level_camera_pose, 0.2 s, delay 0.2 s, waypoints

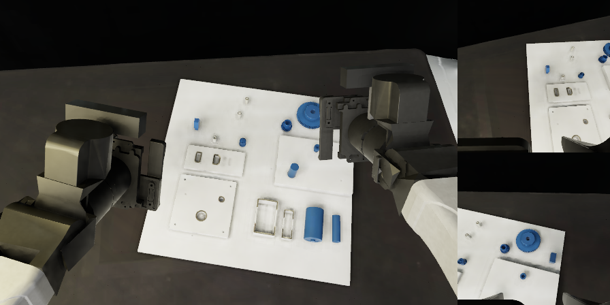R 206 605 307, -6 70 71, 100 -1 9, 74. L -143 581 228, 16 69 71, 98 -1 -21, 73. Camera 735, 1 91 42, 100 -1 0
R551651327494570571600499509074 L464645307516569571598499479073

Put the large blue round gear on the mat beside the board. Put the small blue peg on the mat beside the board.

R549662337495568573600499508058 L475653315518569570597500476058
